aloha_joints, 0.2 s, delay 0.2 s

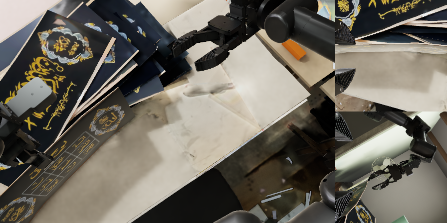R joints 138 -113 -126 -83 -84 14 85, 407 -216 379, -8 99 13, 85 13 -51, 80. L joints 39 152 41 -108 82 54 -41, 416 185 336, -8 -1 -100, -97 -23 8, 39. Camera 185 -15 1021, 21 -14 -97, -56 -83 0
[0.680, 2.653, 0.717, -1.886, 1.437, 0.941, -0.717, 0.37, 2.405, -1.972, -2.192, -1.448, -1.467, 0.246, 1.477, 0.76]

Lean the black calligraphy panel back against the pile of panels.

done
